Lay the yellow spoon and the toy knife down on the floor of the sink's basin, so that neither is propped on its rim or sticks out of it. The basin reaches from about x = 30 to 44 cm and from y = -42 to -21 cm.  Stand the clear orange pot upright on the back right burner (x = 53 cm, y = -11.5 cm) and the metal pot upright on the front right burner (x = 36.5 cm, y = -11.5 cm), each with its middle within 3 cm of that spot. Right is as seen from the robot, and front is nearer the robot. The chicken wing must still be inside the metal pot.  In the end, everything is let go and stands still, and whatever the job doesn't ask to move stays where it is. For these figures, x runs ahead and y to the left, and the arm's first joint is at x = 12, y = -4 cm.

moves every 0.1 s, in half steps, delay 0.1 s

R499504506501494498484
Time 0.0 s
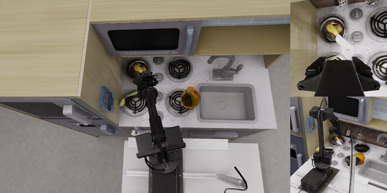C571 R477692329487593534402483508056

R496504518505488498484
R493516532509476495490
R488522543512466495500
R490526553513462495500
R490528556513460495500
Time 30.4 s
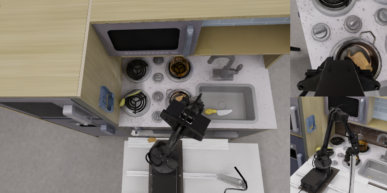C571 R514718304463591517468505405024

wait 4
R503488499
R505476498
R497458501501494498508
R489442504502488496508
R455456520501478489505
R424474536501468485500
R394490544500454482500
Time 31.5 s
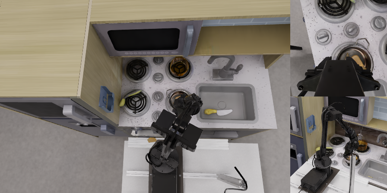C571 R508710306465593512476504403031

R388498547501452480500
R380500548501450480500
R380498553503452479500
R378502549501452480500
R379502547501452480500
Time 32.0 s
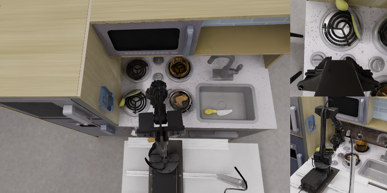C571 R483710317481598502510504401031

R391508540499458484500
R405512534498466486500
R439516519498478490500
R467516508498486495500
R487508503499492497500
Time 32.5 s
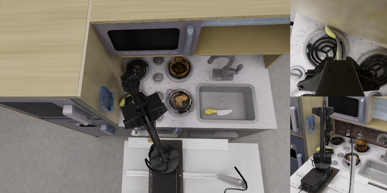C571 R466713325489599498532502405031

R496500504
R496496503
R496496503
R496496503
hold
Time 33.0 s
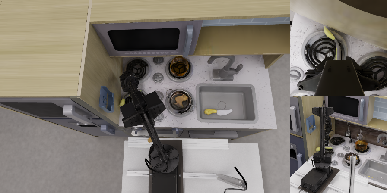C571 R466713326490599498533502406031

hold
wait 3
R499508497
R500514496
R499528493
R499540488
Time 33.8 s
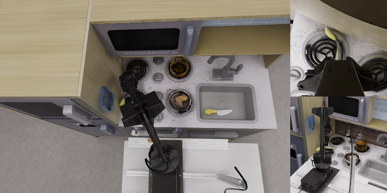C571 R466714326490600499534502406031

R498540490
R498536490
R498526490
R499518493
R498510495500504500469
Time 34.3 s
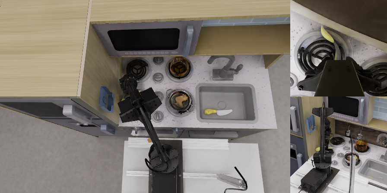C571 R465721326491600500535503406031

R500506496500504500469
R500504496500502500481
R499504497500502500490
R499504497499502502490
R500502496499502502490
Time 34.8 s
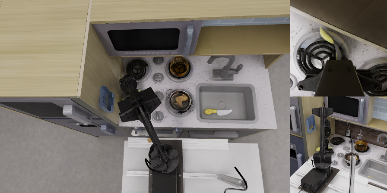C571 R465721325491600500535503406011

R499494497
R501486498
R503470499
R504458497
R502456501
R501466503
R504482502
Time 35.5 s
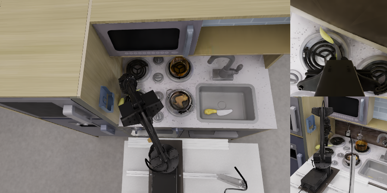C571 R465715325490600499534502406011

R504490502
R504494502
R504494502
R504494502
R504494502
R504496502
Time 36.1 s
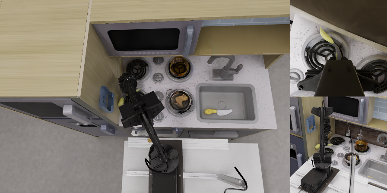C571 R465714324490600499534502406011

hold
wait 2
R518496500500502500490
R534492499502508501490
R577486498504516502490
R607482499504522504490
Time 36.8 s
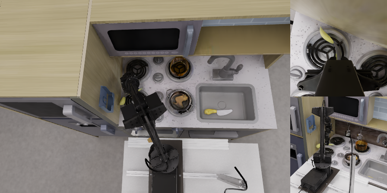C571 R471712324491600499531502405011

R629480501506530505490
R633482501506532505490
R636482500505532507490
R637482498505534507490
R638486496506536505490
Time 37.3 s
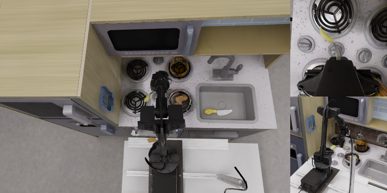C571 R502707324488599507511508401011

R638492492504534506490
R635498493503532508490
R637504494504534506490
R638512496504534506490
R636518496505532507490
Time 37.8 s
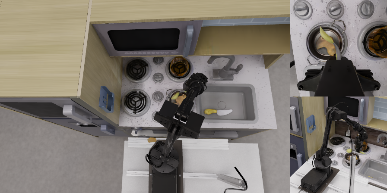C571 R533707321486598512487510401011

R634530495505530507490
R631538493504530506490
R611560492504524506490
R595576493504520506490
R572594493501512503490
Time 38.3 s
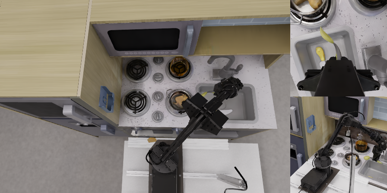C571 R561717320484597517468511406011

R556604494501508503490
R543596494
R535588497
R524566496
R514550498
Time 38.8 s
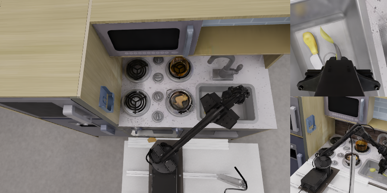C571 R570738318482597517466510406011

R511530501
R510520503
R508512502
R504506502
R505504503503502499514
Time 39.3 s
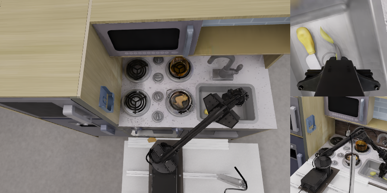C571 R571742318482597517466510406011

R505504503503502499512
R504504502503502499509
R504502502
R504502502
hold
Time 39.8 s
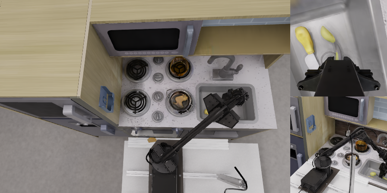C571 R571742318482597517466511407021

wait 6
R496488500
R493474501
R483442503
R473412509
R459392507
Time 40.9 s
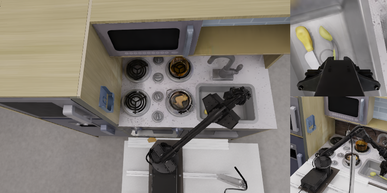C571 R571733319485597521465514408021

R445386508
R434396503498496499524
R434408494498496499524
R444440488497496501514
R457462488
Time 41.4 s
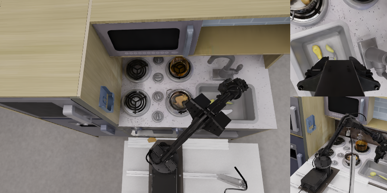C571 R559710321485596522464516408044

R474484489
R486494493
R492500494
R492500494
R492500494
R492500494
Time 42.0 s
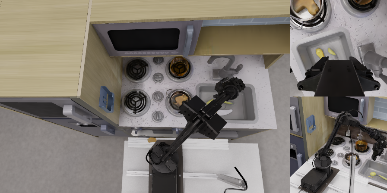C571 R556708320485597522464515408044

R493500496
R496500498
hold
hold
hold
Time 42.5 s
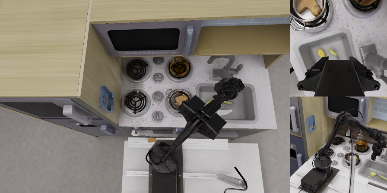C571 R556708319485597520465514407044

hold
hold
hold
hold
hold
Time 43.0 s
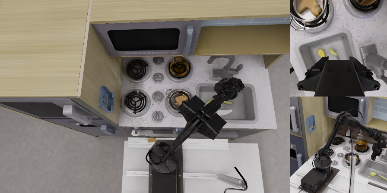C571 R556708319485597520465514407044

hold
hold
hold
hold
hold
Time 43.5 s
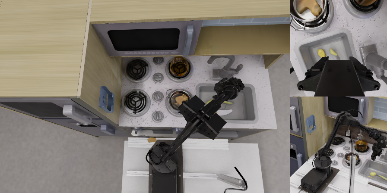C571 R556708319485597520465514407044

done
